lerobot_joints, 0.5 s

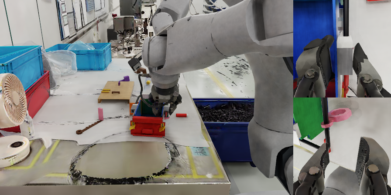R joints 57 -65 -68 -112 95 8 26, 379 -96 70, 6 48 -87, -11 -87 -49, 35. L joints -20 -48 24 -103 12 -38 -34, 373 59 56, -7 -50 -87, -99 14 0, 22. Camera 447 791 400, -2 -93 -38, -100 2 0
{"right_j1.pos": 56.8, "right_j2.pos": -65.4, "right_j3.pos": -68.1, "right_j4.pos": -111.6, "right_j5.pos": 94.7, "right_j6.pos": 8.3, "right_j7.pos": 26.5, "right_grip.pos": 29, "left_j1.pos": -20.2, "left_j2.pos": -48.0, "left_j3.pos": 24.2, "left_j4.pos": -102.9, "left_j5.pos": 11.8, "left_j6.pos": -37.7, "left_j7.pos": -34.2, "left_grip.pos": 18}

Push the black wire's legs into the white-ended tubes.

{"right_j1.pos": 54.4, "right_j2.pos": -64.3, "right_j3.pos": -68.5, "right_j4.pos": -111.4, "right_j5.pos": 93.9, "right_j6.pos": 6.6, "right_j7.pos": 25.2, "right_grip.pos": 30, "left_j1.pos": -20.2, "left_j2.pos": -48.0, "left_j3.pos": 24.2, "left_j4.pos": -102.9, "left_j5.pos": 11.8, "left_j6.pos": -37.7, "left_j7.pos": -34.2, "left_grip.pos": 0}
